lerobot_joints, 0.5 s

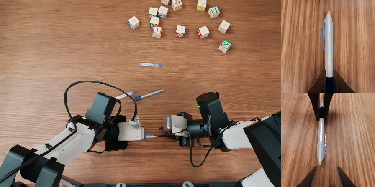R joints 25 99 19 25 -51 -50, 188 -25 26, 1 85 -53, 100 0 1, 22. L joints -24 84 26 -16 31 62, 178 80 17, 0 -57 -82, -100 -2 1, 10. Camera 30 54 898, 32 -1 -95, -1 -100 0
{"right_j1.pos": 24.7, "right_j2.pos": 99.2, "right_j3.pos": 18.8, "right_j4.pos": 25.1, "right_j5.pos": -51.1, "right_j6.pos": -49.8, "right_grip.pos": 23, "left_j1.pos": -24.4, "left_j2.pos": 84.1, "left_j3.pos": 25.8, "left_j4.pos": -16.5, "left_j5.pos": 30.9, "left_j6.pos": 61.8, "left_grip.pos": 11}

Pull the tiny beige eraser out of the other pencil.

{"right_j1.pos": 28.1, "right_j2.pos": 102.0, "right_j3.pos": 18.0, "right_j4.pos": 30.1, "right_j5.pos": -48.5, "right_j6.pos": -45.1, "right_grip.pos": 24, "left_j1.pos": -24.4, "left_j2.pos": 84.1, "left_j3.pos": 25.8, "left_j4.pos": -16.5, "left_j5.pos": 30.9, "left_j6.pos": 61.8, "left_grip.pos": 8}
